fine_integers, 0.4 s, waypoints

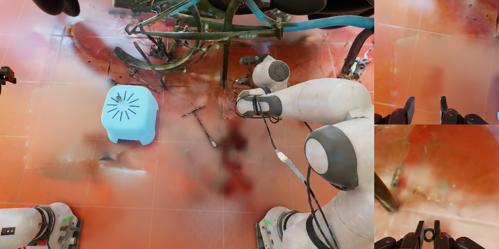R 630 -350 102, 42 5 -91, 14 -99 0, 16. L 489 578 333, 21 3 -98, 14 -99 0, 36. Camera 85 -87 1034, 33 1 -94, 2 -100 -1
62987,-35032,10204,-30345,-2075,-6705,1596,48872,57812,33329,-31053,-2113,-3365,3609

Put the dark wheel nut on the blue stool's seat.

59417,-19957,16222,-29732,-4666,-6596,23,48873,57809,33328,-31054,-2115,-3353,3605
